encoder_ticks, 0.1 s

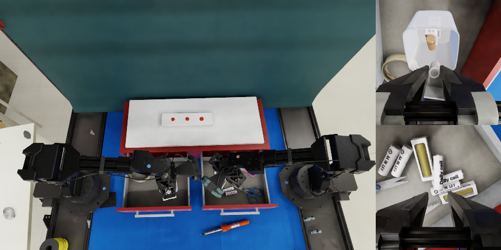R joints -7 7 27 2 55 -55, 40 -122 64, -1 2 -100, 68 73 0, 25. L joints 1 5 14 -1 76 -11, 0 119 135, -2 10 -99, -97 -23 0, 13. Camera -158 30 1012, 41 0 -91, -2 -100 0
1968,2127,2352,2067,2676,1423,25,2061,2109,2211,2031,2914,1921,13

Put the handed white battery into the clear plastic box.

1968,2135,2361,2064,2657,1425,25,2062,2117,2219,2030,2899,1923,6
